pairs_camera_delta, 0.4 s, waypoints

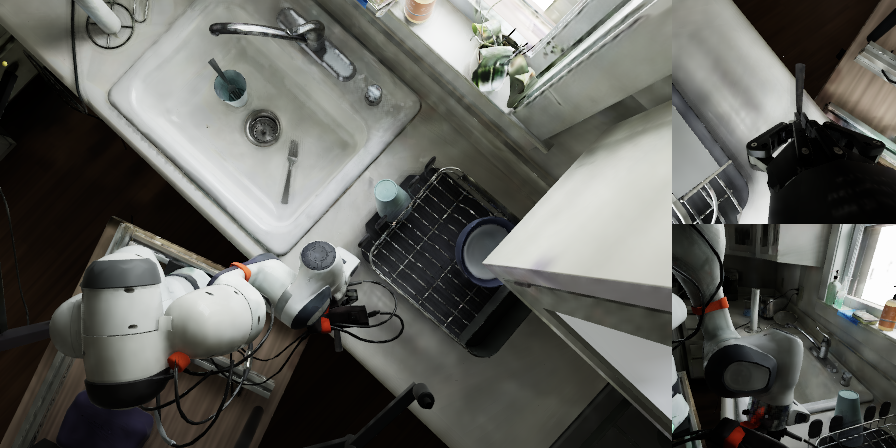R -5 212 1392, 8 45 89, -99 17 1, 8. Camera 1629, 0 -4 -100

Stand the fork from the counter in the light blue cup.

position x=-13 y=-1 z=-22 rotation rx=+0.3 ry=-1.0 rz=+0.9 grip=-8
